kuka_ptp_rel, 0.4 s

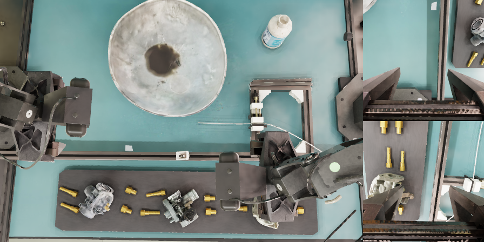R joints 27 -3 19 -5 64 29, -154 -136 150, 1 18 -98, 100 2 1, 67. L joints -18 -30 40 3 69 -18, -65 240 181, 0 -18 -98, -100 1 0, 67. Camera -164 11 793, 18 1 -98, 2 -100 0

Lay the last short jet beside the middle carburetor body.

R: PTP_REL {A1 -2.06, A2 -11.41, A3 7.49, A4 0.62, A5 4.19, A6 -2.69}
R: GRIP(67.8)
L: GRIP(67.8)
